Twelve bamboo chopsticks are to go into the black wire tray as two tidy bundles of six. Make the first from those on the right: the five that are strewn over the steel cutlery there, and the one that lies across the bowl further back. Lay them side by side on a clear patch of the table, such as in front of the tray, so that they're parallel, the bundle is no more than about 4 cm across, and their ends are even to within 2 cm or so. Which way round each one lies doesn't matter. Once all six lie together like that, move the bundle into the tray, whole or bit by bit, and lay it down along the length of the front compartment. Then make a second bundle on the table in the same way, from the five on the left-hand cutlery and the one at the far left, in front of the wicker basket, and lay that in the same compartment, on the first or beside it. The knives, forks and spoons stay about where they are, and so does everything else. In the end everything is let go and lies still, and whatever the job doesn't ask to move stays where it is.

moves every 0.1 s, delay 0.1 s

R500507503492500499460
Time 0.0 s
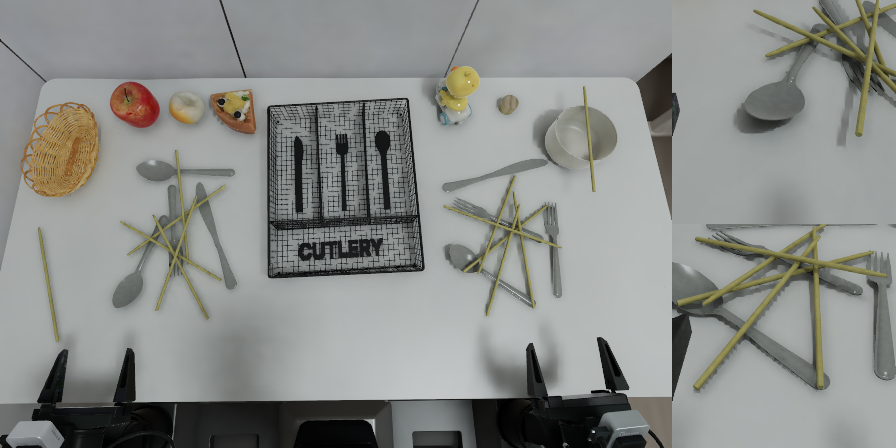C574 R583649250494504600600494506092 L416652247499511599600492502092

R500513506485500499460
R500514509479500498460
R499512510477500498460
R499507511477500498466
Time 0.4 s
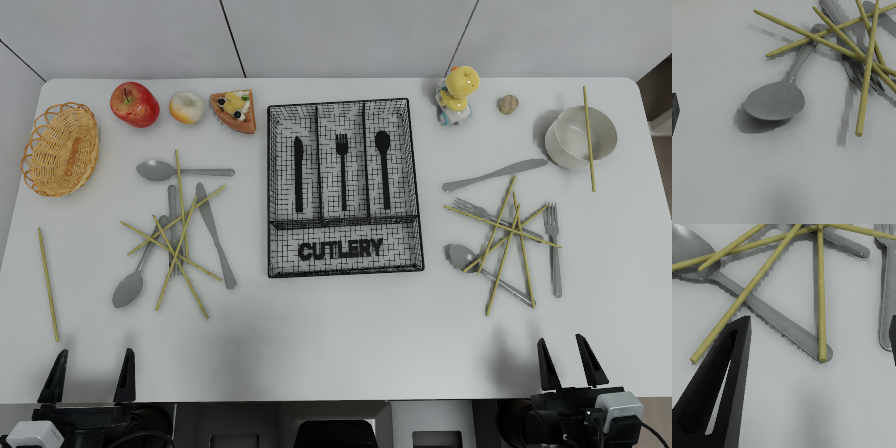C574 R582653252493524597599493509033 L416652247499511599600492502092

R502503513477501498481
R502498518477501499495
R500495522476500499500
R500492529476500498500
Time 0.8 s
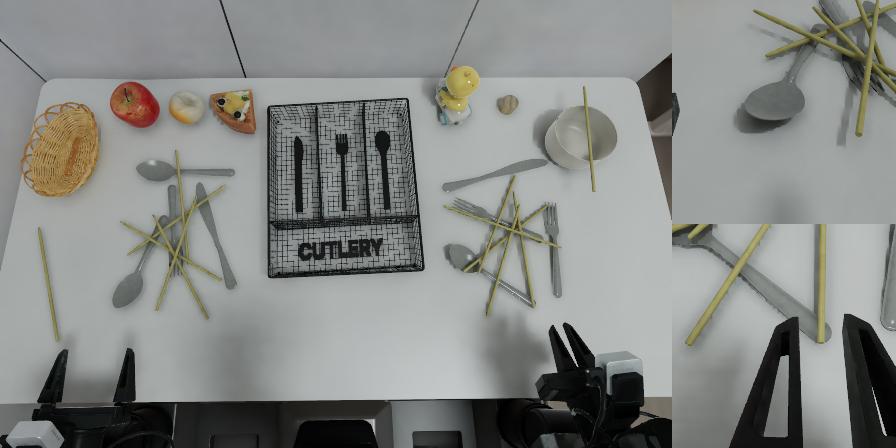C574 R584651257499549587600492505015 L416652247499511599600492502092

R494490535476496498500
R499496527483499499500
R503498529485501500500
R506497531485502499500
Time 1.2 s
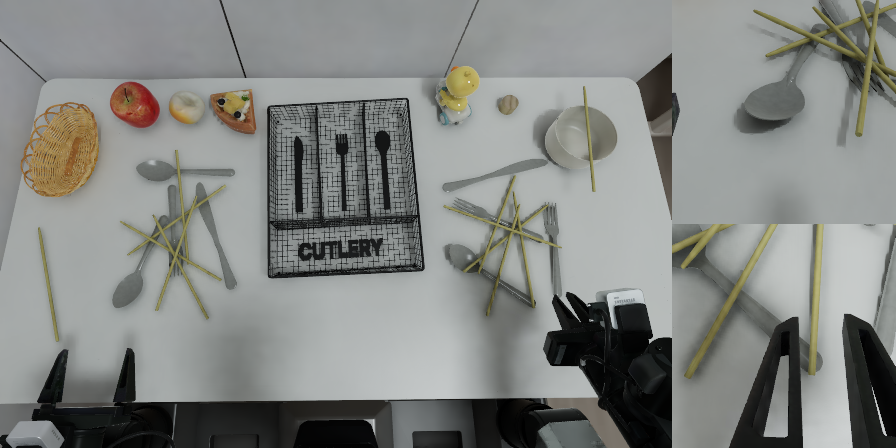C574 R583647266497567574599492511015 L416652247499511599600492502092

R507491539486503499500
R508496540486503500500
R510499541487503500500
R512500541488503500500
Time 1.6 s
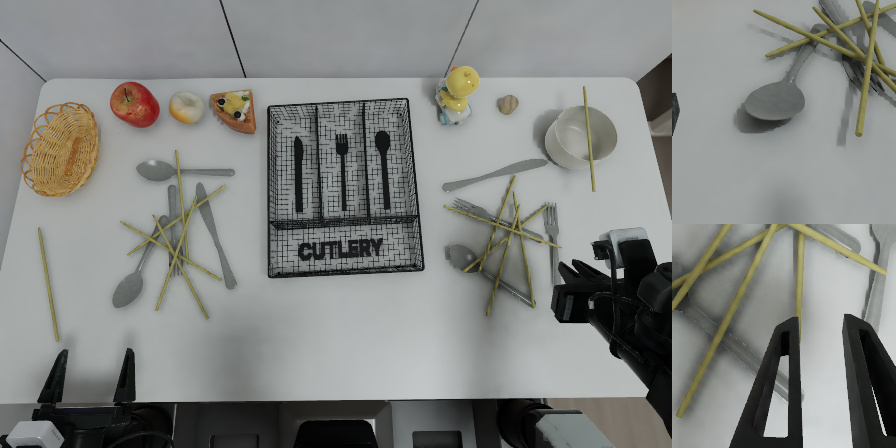C574 R585642280501576565599492508015 L416652247499511599600492502092

R508503527492502500500
R509505527493502500500
R511504531492503500500
R515501540493503500500
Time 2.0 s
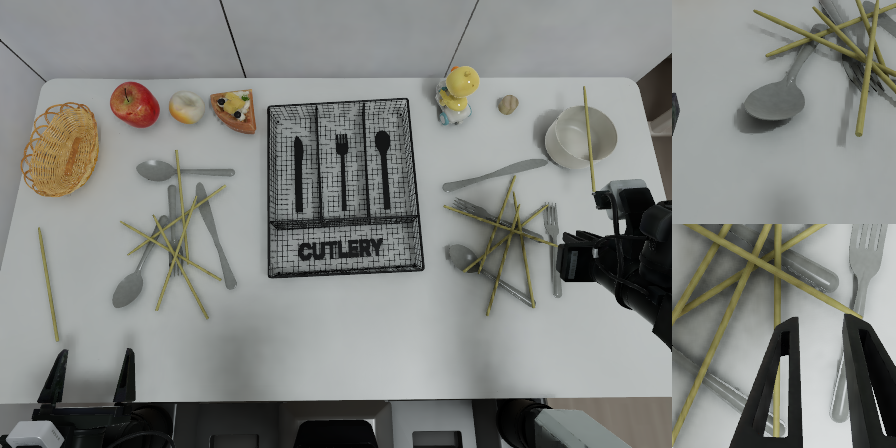C574 R588641291503581558600492505015 L416652247499511599600492502092

R510505527494502500500
R512509526494502500500
R514508530493503501500
R518506538494504501500
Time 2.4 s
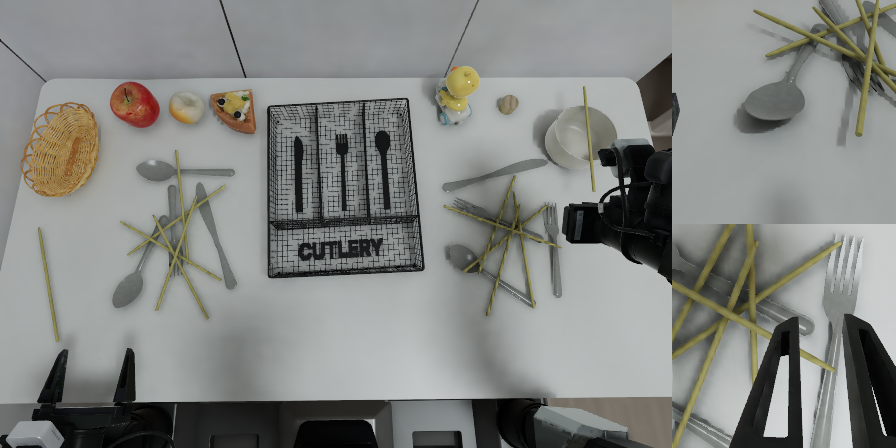C574 R592641302505585553600492502015 L416652247499511599600492502092

R513509526495502500500
R514513525495502500500
R516512528495502501500
R521511536496503501500
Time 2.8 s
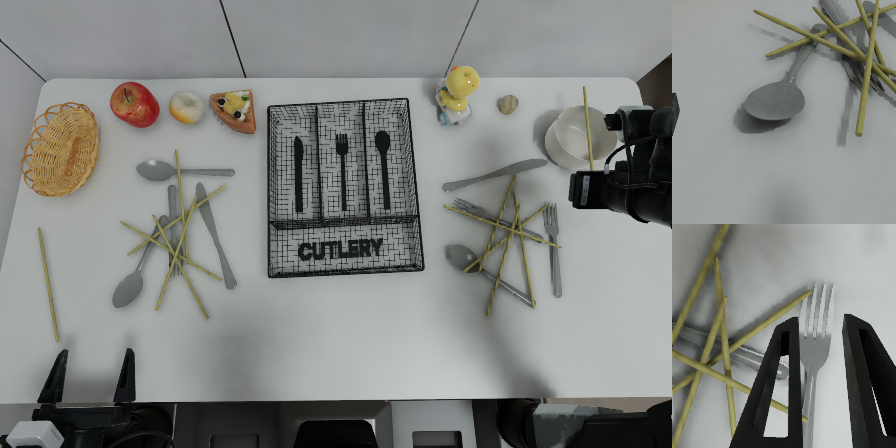C574 R597642312507587549600492499015 L416652247499511599600492502092

R515513524495502501500
R515517523495502501500
R518517526495502501500
R521516530497503500500
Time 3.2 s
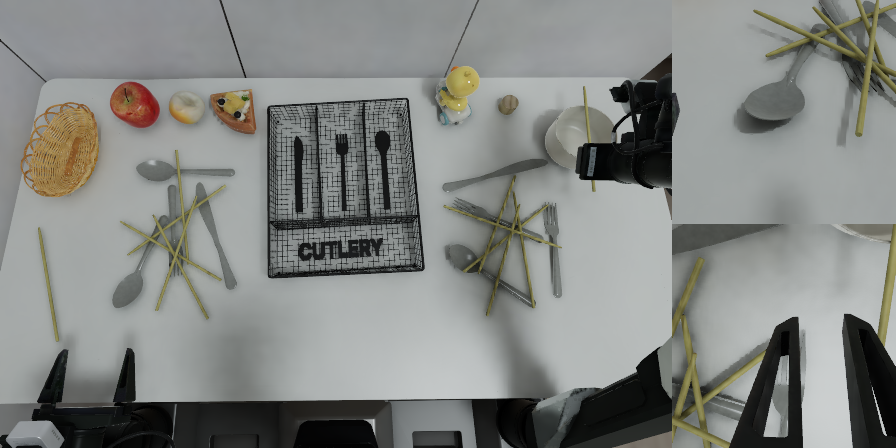C574 R602645321508589545600493496015 L416652247499511599600492502092

R516517521497502501500
R513519517496501501500
R513515515497501500500
R512513515
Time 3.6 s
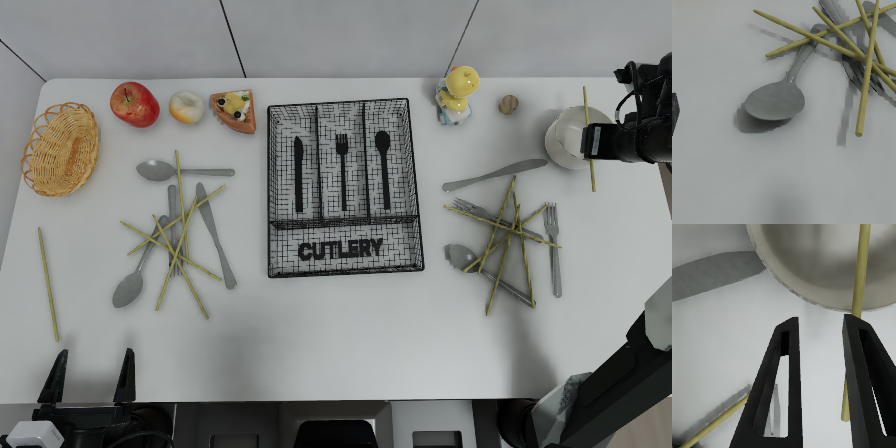C574 R607649329509590542600493494015 L416652247499511599600492502092

R510513511498501501500
R508511509
R507508508
R506507507
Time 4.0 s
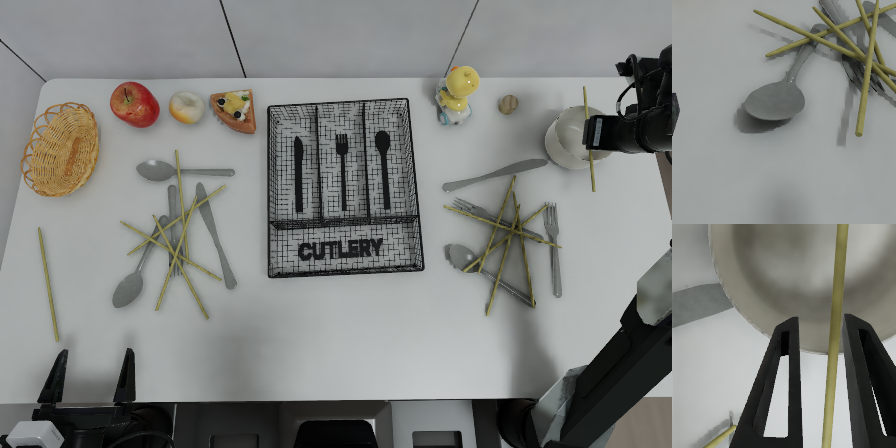C574 R610652332510591541599493493015 L416652247499511599600492502092

R506506506499501500500
R506506506
R505506507
R504505504
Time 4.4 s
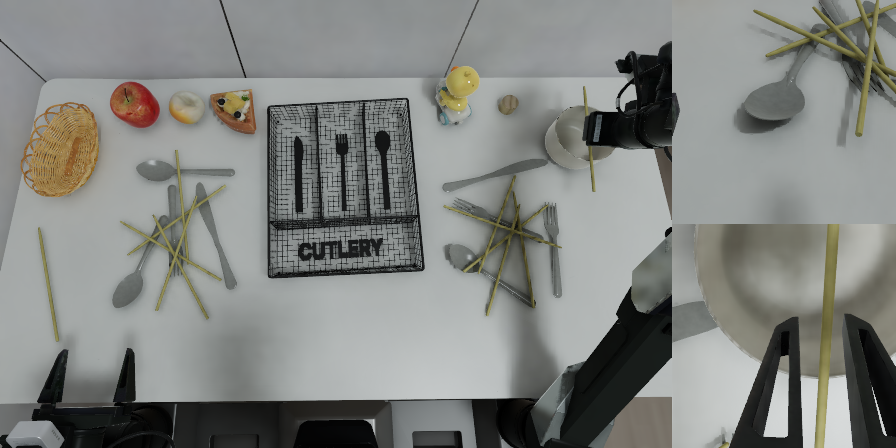C574 R612654334510591540599493492015 L416652247499511599600492502092

R503503502
hold
hold
hold
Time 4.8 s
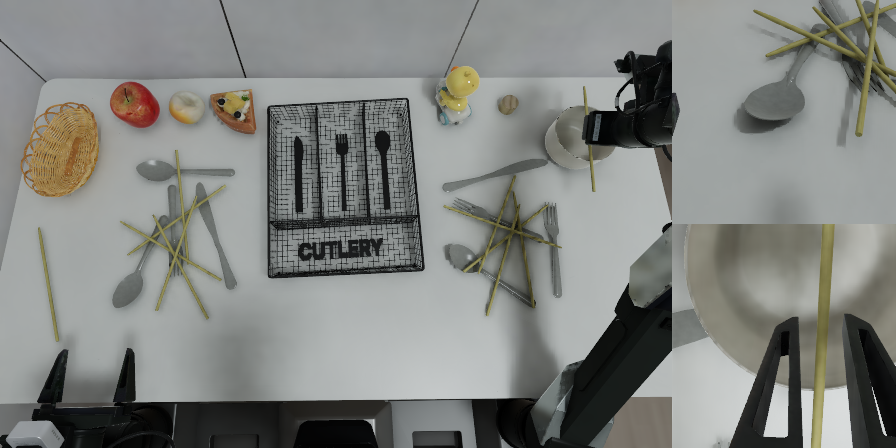C574 R612655335510591540599493492015 L416652247499511599600492502092

R502506500498501501500
R504514499496503502500
R503518500496502502500
R502518500496501502500
R501513500497500501500
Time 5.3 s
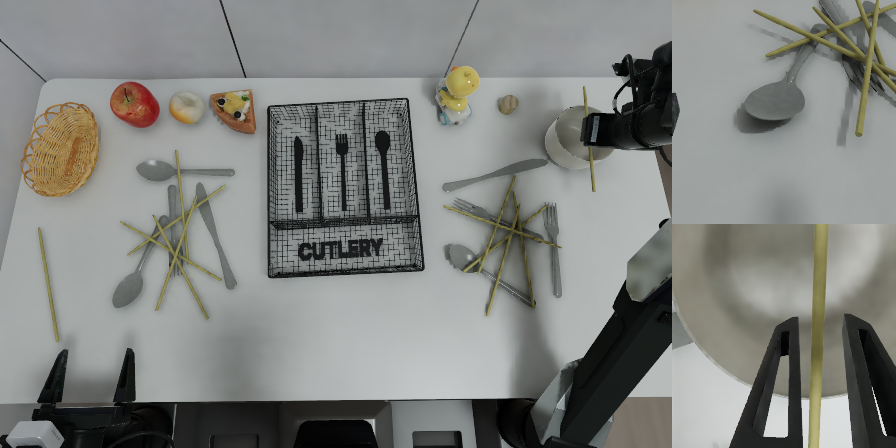C574 R613659334509593536599494490015 L416652247499511599600492502092

R501510500
R500506500499500500486
R500502500499500500486
R500499500500500500495
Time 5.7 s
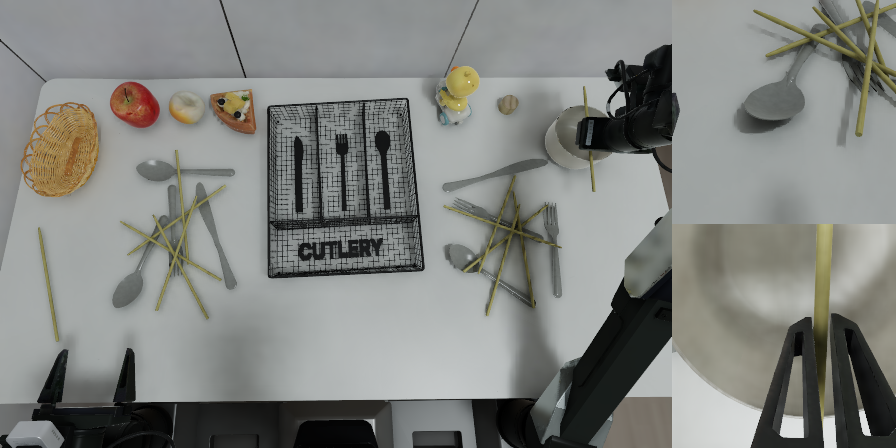C574 R613662334509594534599494490004 L416652247499511599600492502092

hold
hold
hold
R500493500502500500498
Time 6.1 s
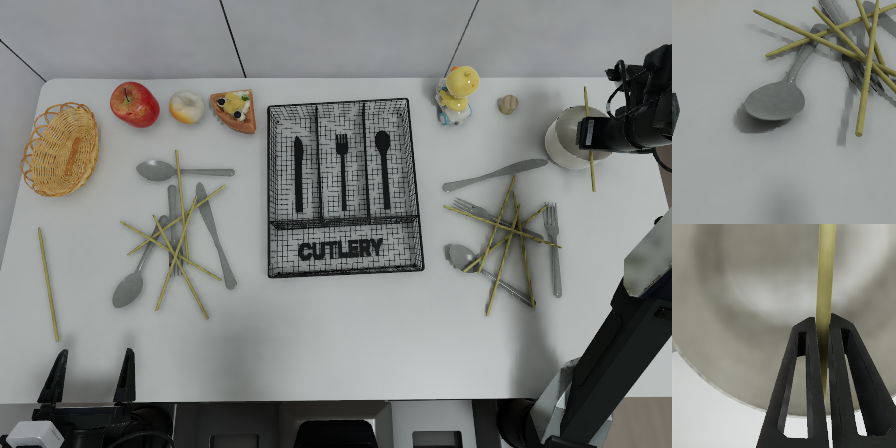C574 R613662334509594534599494490004 L416652247499511599600492502092

R499486500503500500497
R500478500505500499497
R500472500507500498497
R500479500505500499497
R500487500503500499497
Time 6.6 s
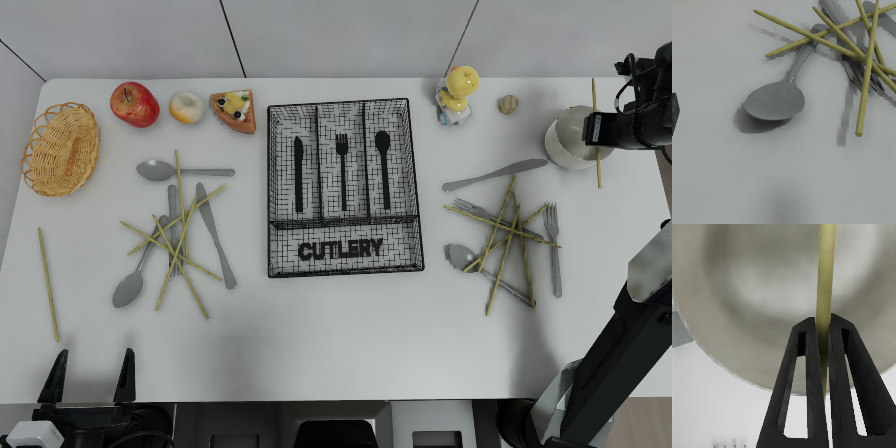C574 R613655334510591539599493490004 L416652247499511599600492502092

R500495500
hold
hold
hold
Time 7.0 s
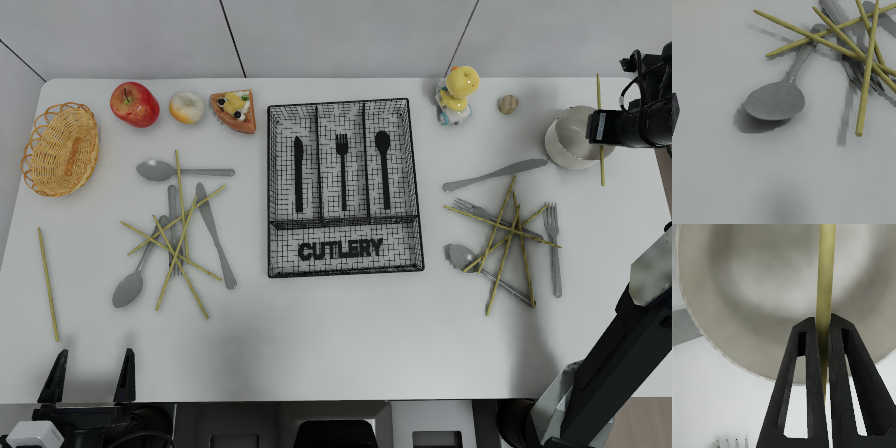C574 R613654334510591540599493490004 L416652247499511599600492502092

hold
hold
hold
hold
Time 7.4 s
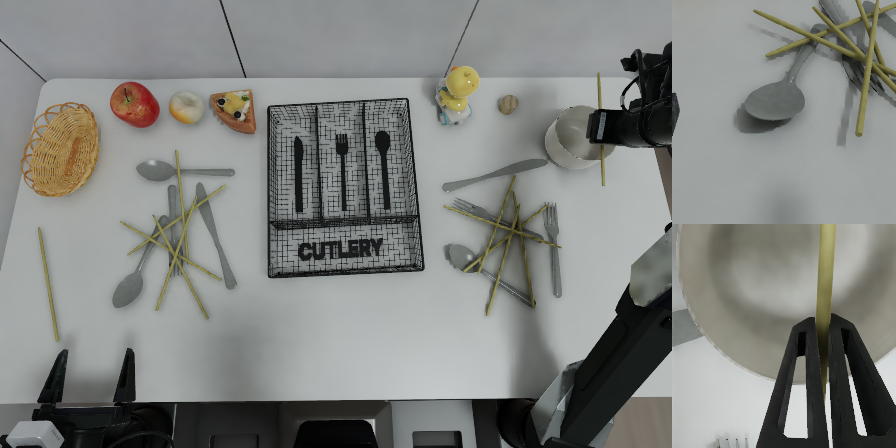C574 R613654334510591540599493490004 L416652247499511599600492502092

hold
R491499489499493498497
R481497478499486496497
R482492478500489497497
R478485478502488496497
R476486476502485494497
